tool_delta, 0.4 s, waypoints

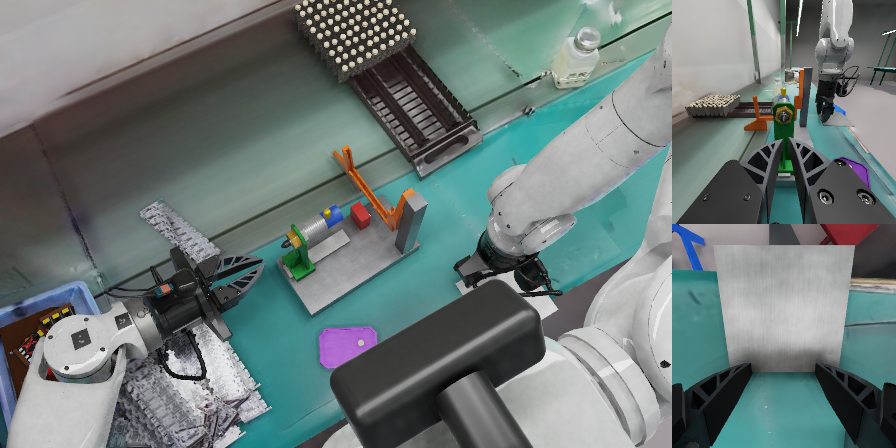R 247 1059 334, 0 100 0, -86 0 -51, 70. L -114 921 286, 81 25 54, 56 0 -83, 16. Camera 1071, 0 93 36, 100 0 0

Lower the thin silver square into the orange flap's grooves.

R509501500500500500501 L500499500500500501499
